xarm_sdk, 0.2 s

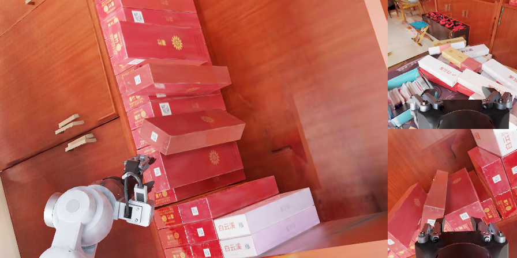R 350 -733 400, 49 -80 -34, -83 -31 -46, 51. L 299 323 378, 78 -23 -58, -27 -96 1, 90. Camera 18 -19 1227, 36 -66 -65, -2 -71 71
right.set_servo_cartesian([349.5, -733.2, 399.7, -126.3, -54.8, -117.8])
right.set_gripper_position(479)
left.set_servo_cartesian([299.1, 323.1, 377.8, 178.6, -54.6, -14.6])
left.set_gripper_position(850)

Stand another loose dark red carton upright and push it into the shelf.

right.set_servo_cartesian([373.9, -715.6, 398.3, -118.6, -51.1, -124.5])
right.set_gripper_position(533)
